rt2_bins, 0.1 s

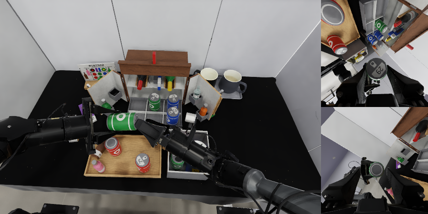R 236 -4 247, 49 86 13, 51 -16 -85, 70. L 247 83 234, 41 -81 -42, 77 7 63, 50. Camera 21 -49 638, 57 1 -82, 2 -100 0

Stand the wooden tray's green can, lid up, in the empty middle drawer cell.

0 134 123 132 125 123 120 73 128 128 128 128 128 128 137
